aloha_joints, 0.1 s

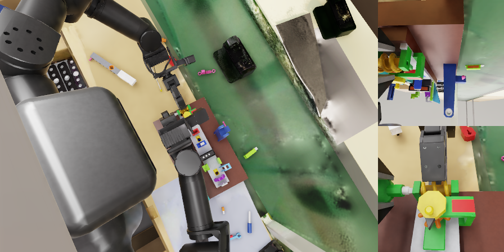R joints -20 -20 73 -104 -114 16 -61, 206 137 98, 1 49 -87, -2 -87 -49, 30. L joints -45 58 -95 -82 108 34 -41, 281 157 100, -2 -94 -34, 0 -34 94, 32. Camera 192 -67 973, 8 16 -98, 88 -48 0
[-0.778, 1.005, -1.658, -1.423, 1.890, 0.602, -0.722, 0.30, -0.355, -0.342, 1.274, -1.814, -1.991, 0.274, -1.057, 0.28]

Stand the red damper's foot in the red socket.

[-0.786, 1.018, -1.658, -1.424, 1.884, 0.612, -0.734, 0.29, -0.361, -0.341, 1.271, -1.808, -1.995, 0.278, -1.055, 0.16]
